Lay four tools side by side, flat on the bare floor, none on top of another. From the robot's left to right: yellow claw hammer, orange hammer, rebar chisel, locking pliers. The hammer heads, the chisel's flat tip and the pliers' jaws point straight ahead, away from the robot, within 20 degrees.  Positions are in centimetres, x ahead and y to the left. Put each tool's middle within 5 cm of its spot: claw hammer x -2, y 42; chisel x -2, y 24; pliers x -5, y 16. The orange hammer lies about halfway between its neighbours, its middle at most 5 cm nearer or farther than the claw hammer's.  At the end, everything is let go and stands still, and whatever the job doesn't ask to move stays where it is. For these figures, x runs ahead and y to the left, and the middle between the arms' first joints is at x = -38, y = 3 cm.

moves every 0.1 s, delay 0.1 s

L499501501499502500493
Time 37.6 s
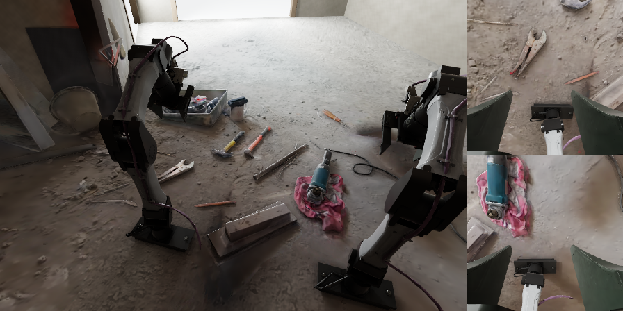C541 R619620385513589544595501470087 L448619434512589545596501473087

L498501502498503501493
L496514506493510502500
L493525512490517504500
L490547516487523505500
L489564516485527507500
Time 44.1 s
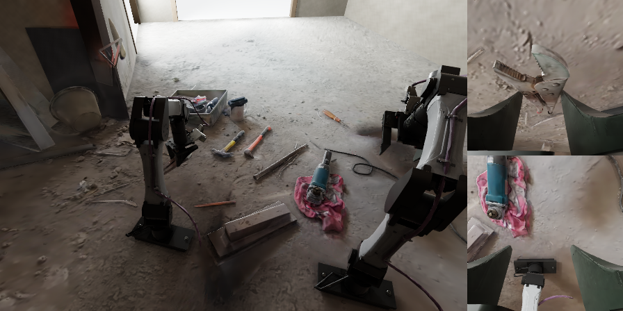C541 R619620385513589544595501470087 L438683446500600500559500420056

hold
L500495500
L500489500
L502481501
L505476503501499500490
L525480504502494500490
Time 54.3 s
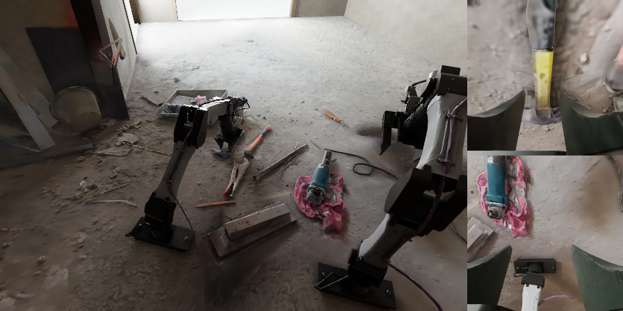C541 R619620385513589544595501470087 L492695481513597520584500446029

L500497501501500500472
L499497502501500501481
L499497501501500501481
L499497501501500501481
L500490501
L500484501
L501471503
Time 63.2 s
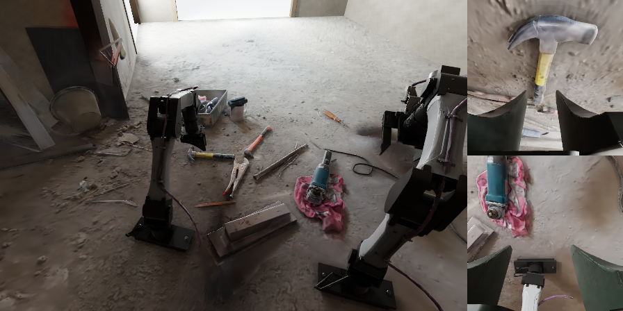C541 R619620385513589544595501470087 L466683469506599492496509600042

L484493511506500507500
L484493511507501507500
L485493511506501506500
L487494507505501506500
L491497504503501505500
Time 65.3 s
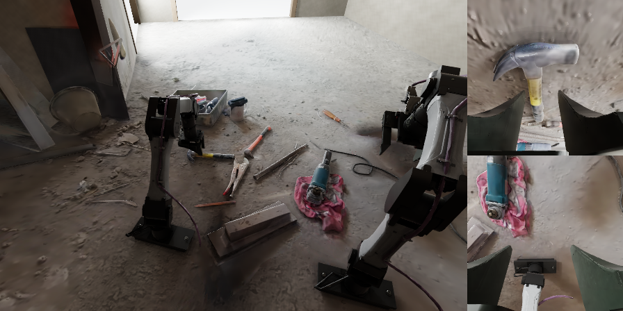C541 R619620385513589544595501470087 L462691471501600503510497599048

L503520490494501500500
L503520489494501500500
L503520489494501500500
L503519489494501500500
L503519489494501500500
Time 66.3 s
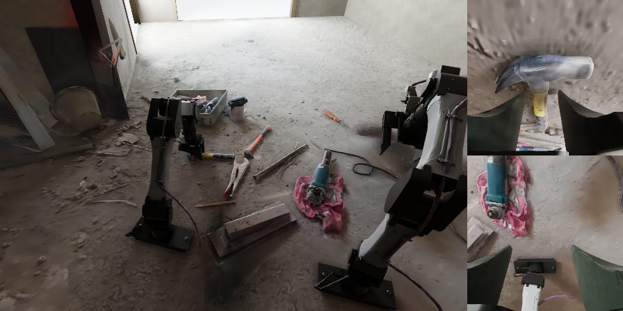C541 R619620385513589544595501470087 L462696469500600498511502599048

L502499499
L502499500
L502499500
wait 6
L500499501501500500460
L500499501501500500460
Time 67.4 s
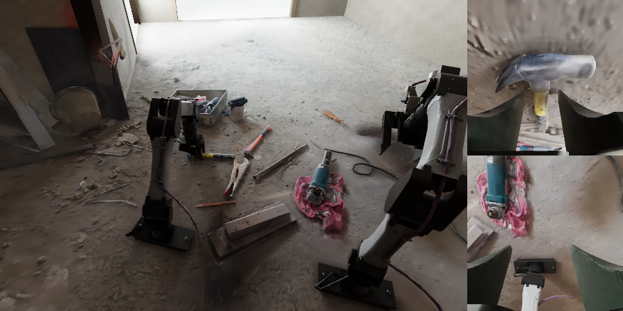C541 R619620385513589544595501470087 L462696469500600497511502599029

L500499501501500500472
L500500501501500500481
L500500501501500500481
L500499501500500500481
L500493500
L500487501
L500475502
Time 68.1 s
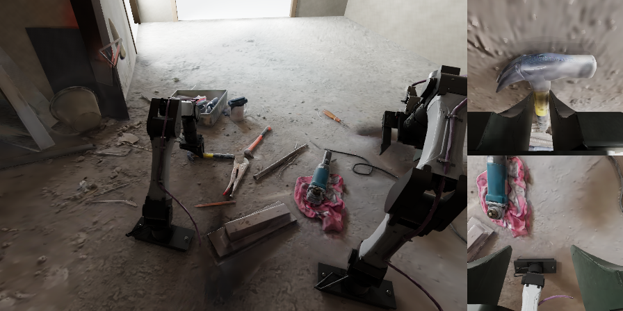C541 R619620385513589544595501470087 L462696468500600496511503599020

L500464504
L501461510505500500490
L501461514507500500490
L501467512507500500490
L501473511507500499490
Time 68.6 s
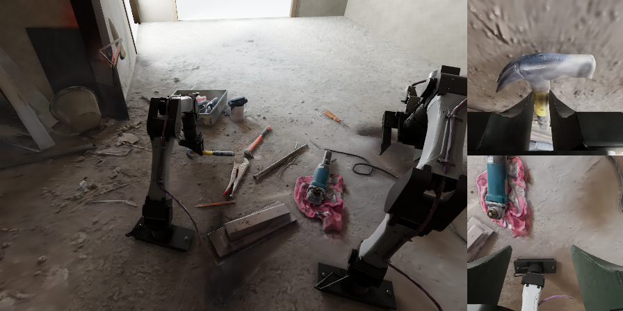C541 R619620385513589544595501470087 L462690467500600492511508599020

L500476510507500499490
L500477509507500500490
L500477509507500500490
L500477509507500500490
L500477509507500500490
L500480507506500500490
L499486505504500500490
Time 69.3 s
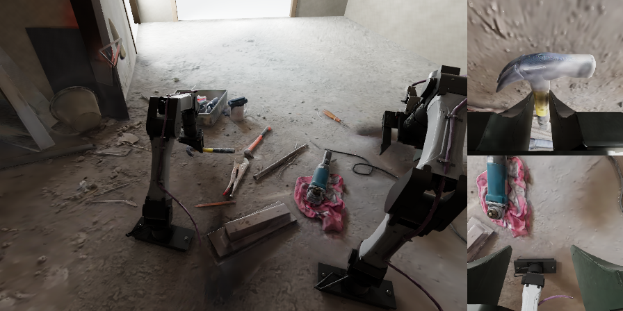C541 R619620385513589544595501470087 L463685469500600497511503599020

L499496501
L499502499
L499504499
L499504499
L499503499
L499503498
L500503499
L500503499
L500503499
L500503499
L500503499
L499503499499504500490
L498503498499507500490
L494503498499523500490
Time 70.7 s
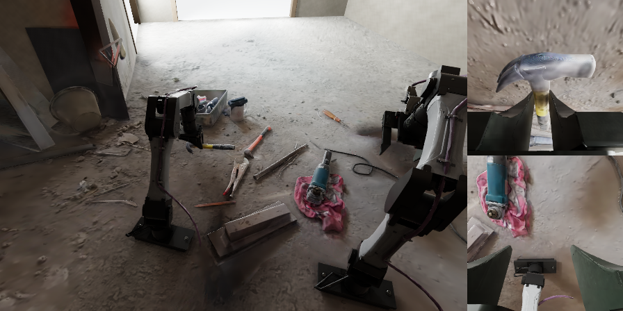C541 R619620385513589544595501470087 L462683469500600499513501599020

L490503498499537500490
L486504499500553500490
L482508497499562500490
L477510495498568501490
L475509495498570501490
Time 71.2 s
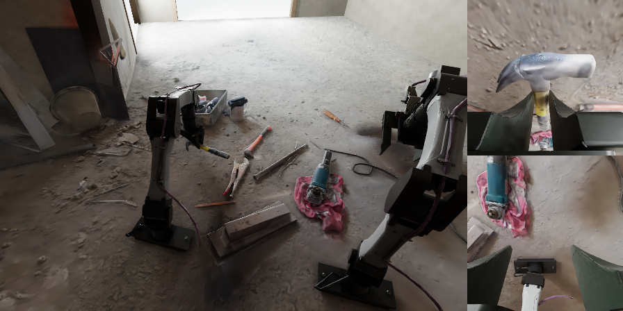C541 R619620385513589544595501470087 L460682468500600499566501575020

L475508496499572500490
L475508497499573500490
L475509498499569500490
L477510499498564500490
L482519499498548500490
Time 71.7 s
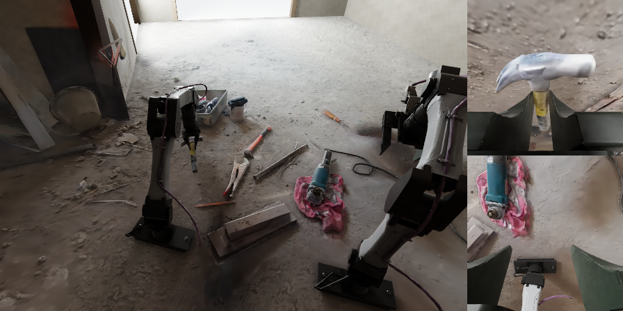C541 R619620385513589544595501470087 L453682466500600500600500500020

L486528499498534500490
L490537498497520500490
L493539495496511500490
L495535496496506500490
L495531494496503500490
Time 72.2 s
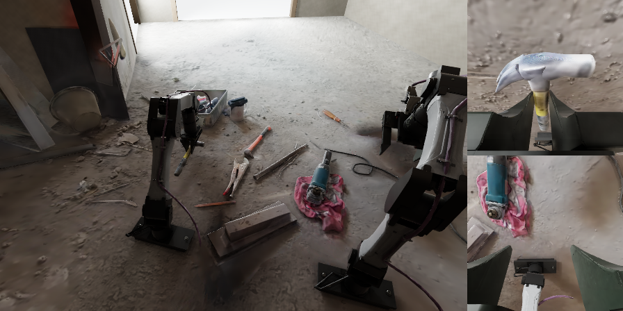C541 R619620385513589544595501470087 L450689467500600502596501472020

L496525494496502500490
L496520495496501500490
L496517495496500500490
L496517496497500500490
L496516496
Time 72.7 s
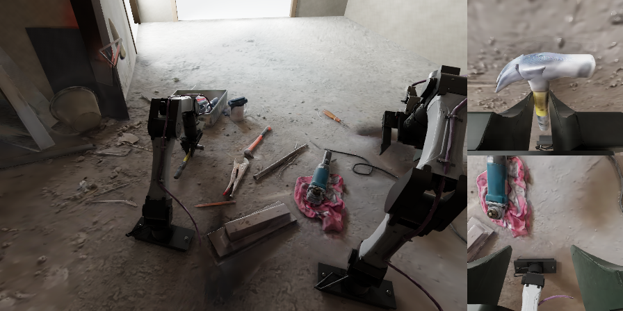C541 R619620385513589544595501470087 L450692467500600501596500471020

L496516496497500500490
L496515495496500500490
L496513496497500500490
L497508497
L497503499
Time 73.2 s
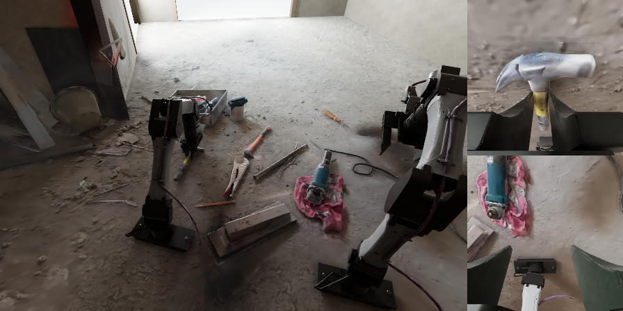C541 R619620385513589544595501470087 L450696466500600499596500471020

L498501500
hold
hold
hold
hold
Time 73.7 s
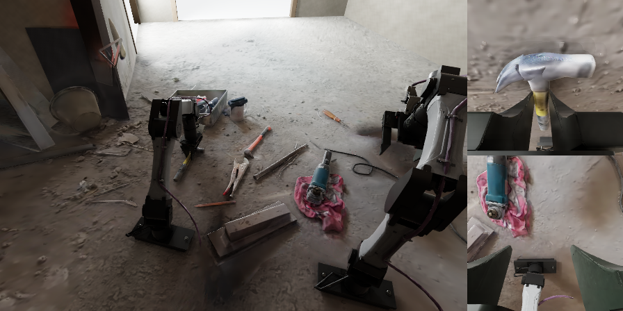C541 R619620385513589544595501470087 L449696466500600498595499470020

hold
hold
L499501500500500501522
L499500500500500501522
L499491499500500501518
L502482498
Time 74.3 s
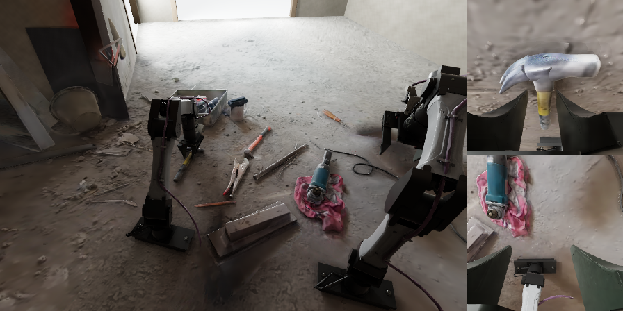C541 R619620385513589544595501470087 L448696466499600499596500471041

L506467500
L508452505503501499500
L524452515509503497500
L538457518512504497500
L562465520515506495500
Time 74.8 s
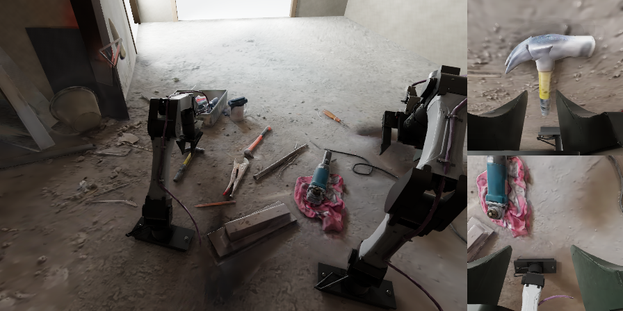C541 R619620385513589544595501470087 L449687466499600498596501470041

L583471522517508493500
L594476523519508492500
L596477525520507491500
L594481522518507491500
L593486521516507490500
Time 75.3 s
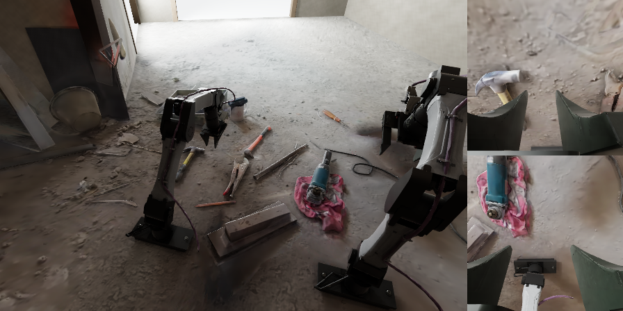C541 R619620385513589544595501470087 L482681476508597522591502458041

L592495519514507491500
L590501517512507492500
L582500515511506493500
L575497514511505493500
L553495508508503494500
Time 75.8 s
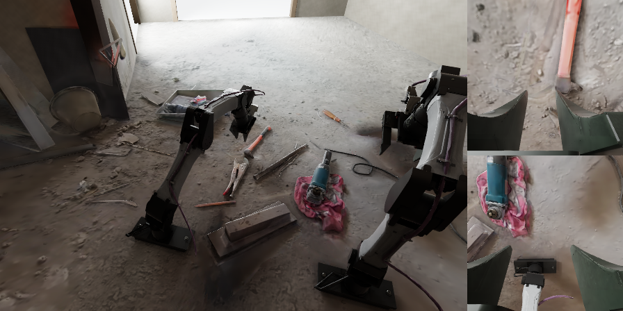C541 R619620385513589544595501470087 L516680485521590538586501449041

L534497501504502496500
L519498497
L513498496
L510499495
L510499494
